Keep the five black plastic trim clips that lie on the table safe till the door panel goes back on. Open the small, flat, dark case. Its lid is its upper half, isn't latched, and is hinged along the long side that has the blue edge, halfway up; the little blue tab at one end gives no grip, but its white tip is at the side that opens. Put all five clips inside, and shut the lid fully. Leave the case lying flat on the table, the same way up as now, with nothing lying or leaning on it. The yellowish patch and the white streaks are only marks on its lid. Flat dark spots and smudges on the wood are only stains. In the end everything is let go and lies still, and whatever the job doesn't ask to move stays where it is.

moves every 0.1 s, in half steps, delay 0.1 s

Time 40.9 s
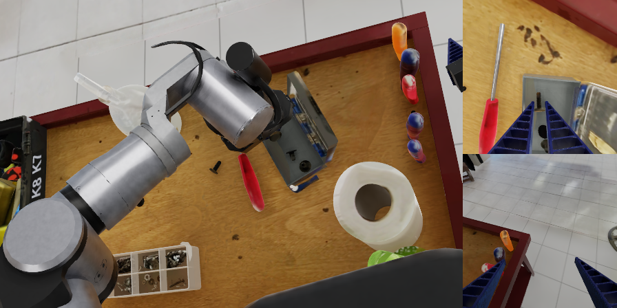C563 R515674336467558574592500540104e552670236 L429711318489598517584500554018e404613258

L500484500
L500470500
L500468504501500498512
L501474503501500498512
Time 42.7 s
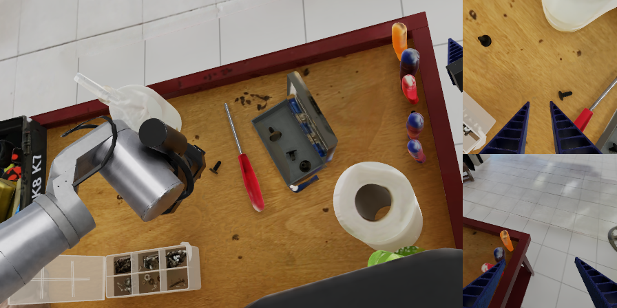C563 R515674336467558574592500540104e552670236 L394703296476596516560502580030e382598240

hold
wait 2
L459506500500490500500e495500493
L369516492502466504500e483498477
L287516478507446508500e477496464
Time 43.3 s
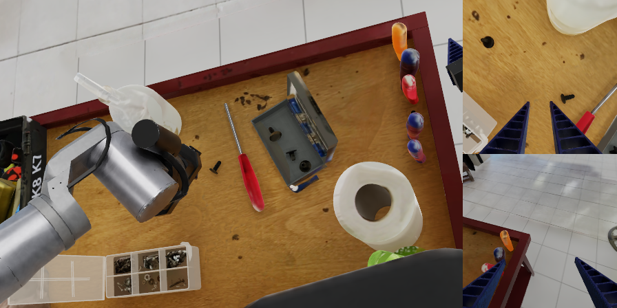C563 R515674336467558574592500540104e552670236 L384704296475596515552501585030e380597237

L310506470507454508500e479496468
L406500483503480506500e490498485
L481502496
hold
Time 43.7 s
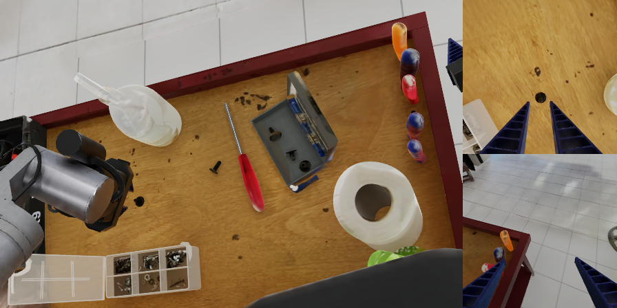C563 R515674336467558574592500540104e552670236 L360705292468594512534500594030e378597233

hold
hold
L501520498
L503540499
L499530497
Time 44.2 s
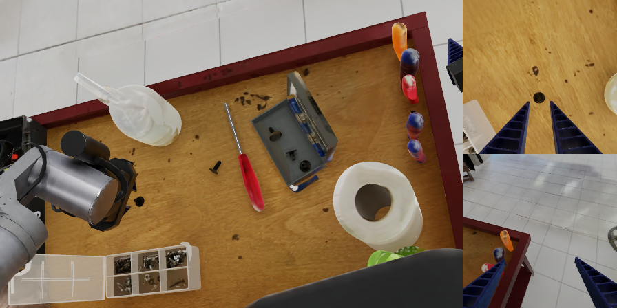C563 R515674336467558574592500540104e552670236 L360708292468594512534500594030e378598234

L497516498e493528492
L497514501e493530489
L499512497501498498469
L498504499500498500469
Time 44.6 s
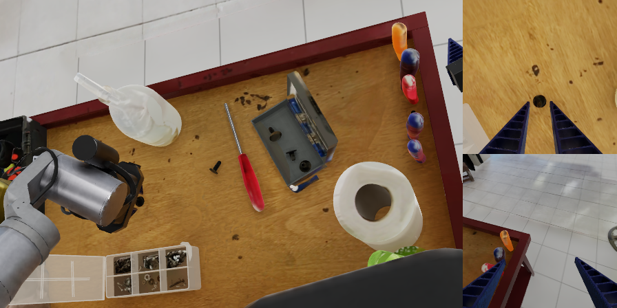C563 R515674336467558574592500540104e552670236 L360712292468594512534500594024e378603234

L499500502500500500483
L499500502500500500495
L498500499500500500495
L500500500500500500495
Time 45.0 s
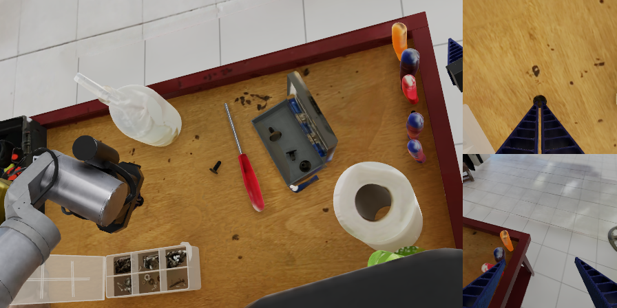C563 R515674336467558574592500540104e552670236 L360712292468594512534500594006e377603233

L500490500
L500480500
L499464502
L501454503
L501468503
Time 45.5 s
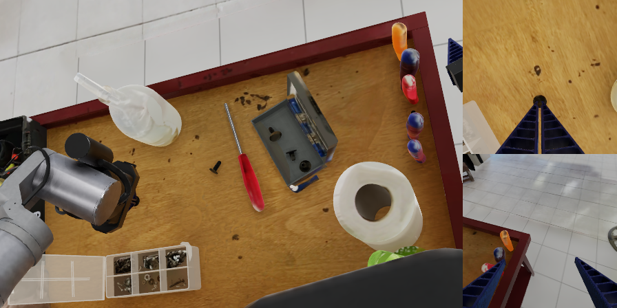C563 R515674336467558574592500540104e552670236 L360708292468594511534500594006e377601232

L501488503
hold
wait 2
L524498507500508500495
L546498512498518499495
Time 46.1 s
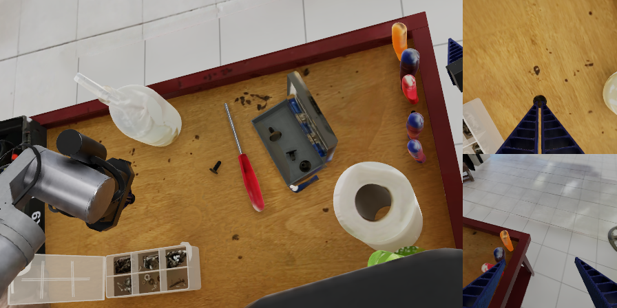C563 R515674336467558574592500540104e552670236 L361705292468594512535500594006e376599231

L558500515499522497495
L557498514499520497495
L559496513498520499495
L564496513500522500495
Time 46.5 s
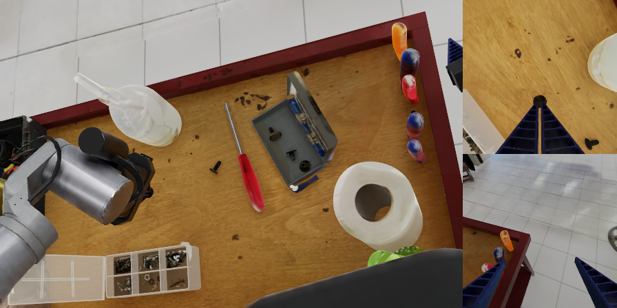C563 R515674336467558574592500540104e552670236 L371704295471595515548500588005e377599233

L563496511501522498495e501506503
L558496508501522498495e500508500
L557496505499522497495
L560496504499522497495
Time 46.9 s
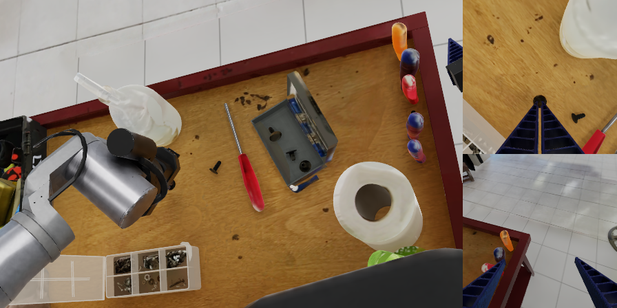C563 R515674336467558574592500540104e552670236 L385703297475595520562500578005e378599235

L557496517500522500495
L555498524500524500495
L550500533500524500495
L543502538500522500495
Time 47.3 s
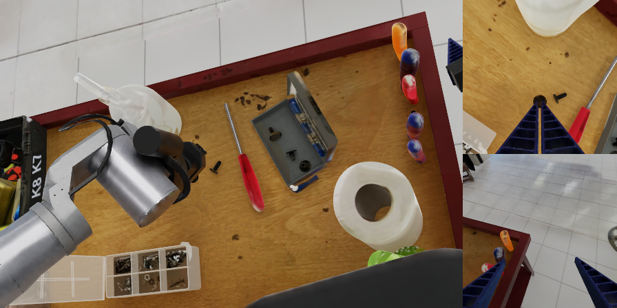C563 R515674336467558574592500540104e552670236 L395703300479595523573500568005e380600238

L543502541503522499495
L543500541503522499495
L544500539500520500495
L544500539500520500495
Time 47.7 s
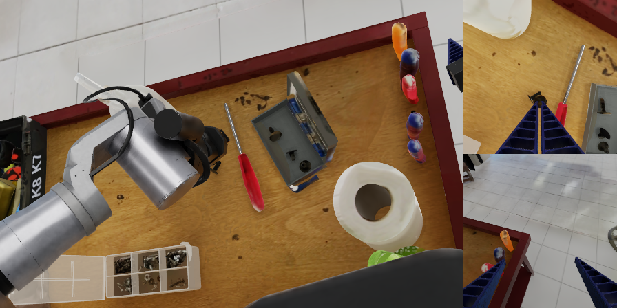C563 R515674336467558574592500540104e552670236 L404704308483595526584500555005e385602244

L545500537502520501495
L546500536503520499495
L548500537503522499495
L546500533502520501495
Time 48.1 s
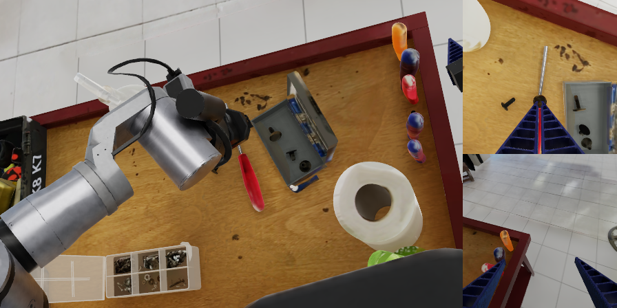C563 R515674336467558574592500540104e552670236 L414704315487595529591500541005e390603249

L548500532502520501495
L549500530502520501495
L550500529503520499495
L552500530503520499495
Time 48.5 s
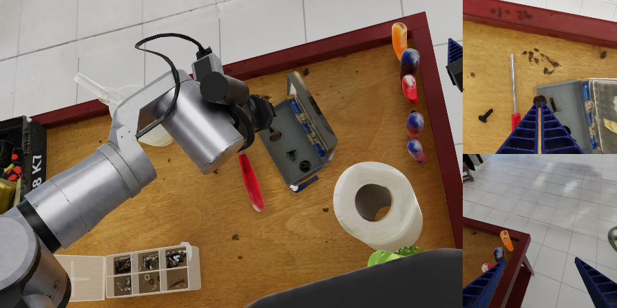C563 R515674336467558574592500540104e552670236 L424704321491594532596500527005e396605254

L540518523502514501495
L526532515500508500495
L509528505
L499520502
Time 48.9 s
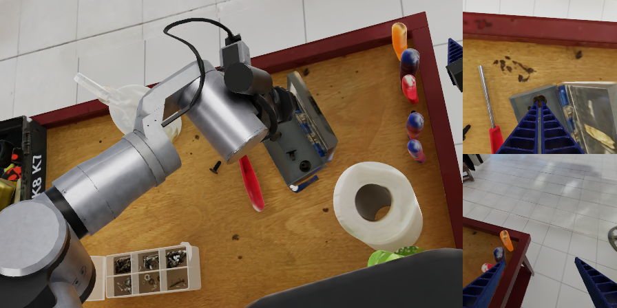C563 R515674336467558574592500540104e552670236 L431709325494594533598500518005e401609258

L500518500
L501514498500502500514
L500506500500502500514
L500500500502500501511
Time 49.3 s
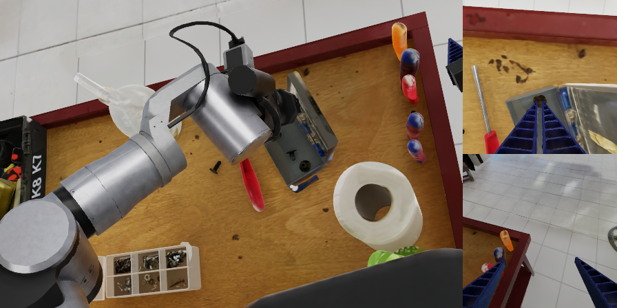C563 R515674336467558574592500540104e552670236 L431711325494594533598500517017e402610258

hold
L501486498
L497470501
L499468502500500500512
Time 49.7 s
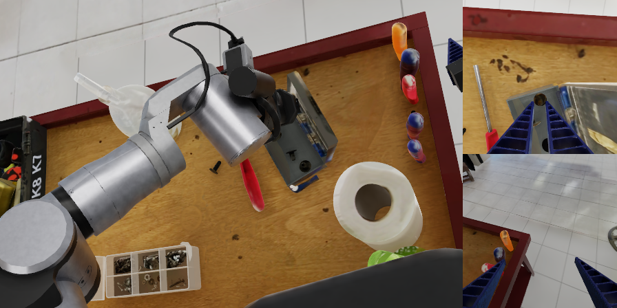C563 R515674336467558574592500540104e552670236 L431709325494594533598500518018e401609258

L502474501500500500512
L502484501500500500507
L502494501
hold
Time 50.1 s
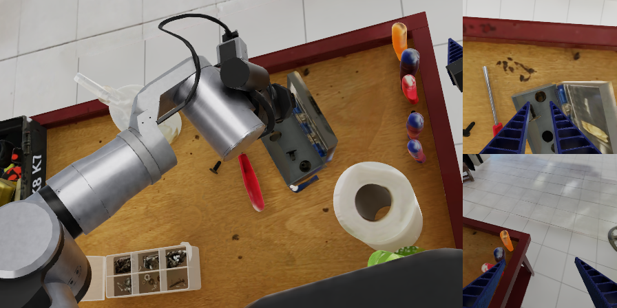C563 R515674336467558574592500540104e552670236 L431705325494594533598500518030e400607257

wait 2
L491500495500502500500e493498496
L466502483495504501500e478498485
L436506466488508500500e464496475
L418508451484510500500e452494463
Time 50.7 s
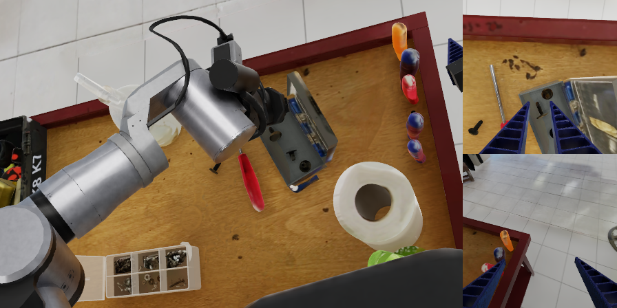C563 R515674336467558574592500540104e552670236 L426705322494595530599501515030e397606255

L406506442484512500500e447492456
L411504438486512497500e447492451
L421500441489510496500e453490453
L442500453490508497500e466492462
